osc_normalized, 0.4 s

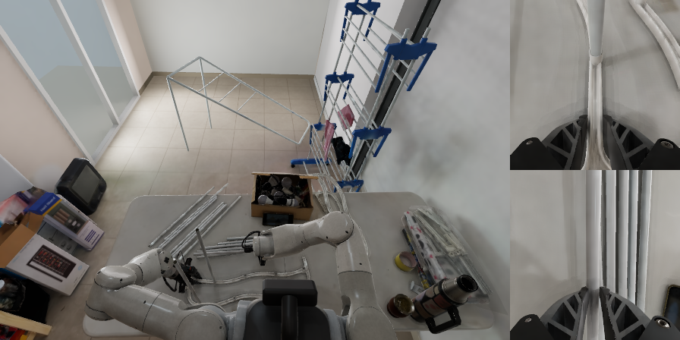R 405 55 54, 33 9 -94, 94 9 34, 12. L 267 343 13, -1 -53 -85, -100 3 0, 14. Camera -107 80 1196, 68 1 -74, 3 -100 1

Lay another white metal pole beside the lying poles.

[0.017, -0.009, -0.095, -0.084, -0.021, 0.028, 1.00, 0.000, 0.000, 0.000, 0.000, 0.000, 0.000, 1.00]
